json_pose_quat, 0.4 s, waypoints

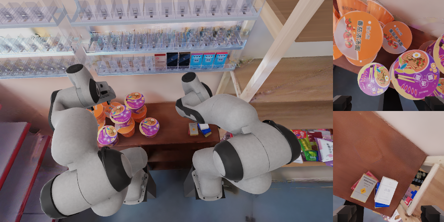R 356 -182 258, 6 -27 -96, 51 -82 26, 67. L 321 370 349, 0 -1 -100, 37 -93 1, 78. Camera -191 12 1104, 52 -1 -85, -4 -100 -2
{"right": {"position": [0.356, -0.182, 0.258], "rotation": [0.141, 0.953, 0.267, -0.009], "gripper": 0.067}, "left": {"position": [0.321, 0.370, 0.349], "rotation": [0.005, 0.982, 0.189, 0.002], "gripper": 0.078}}

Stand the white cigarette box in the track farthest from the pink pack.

{"right": {"position": [0.386, -0.166, 0.159], "rotation": [0.081, 0.920, 0.382, 0.017], "gripper": 0.068}, "left": {"position": [0.287, 0.511, 0.358], "rotation": [0.003, 0.937, 0.349, 0.000]}}
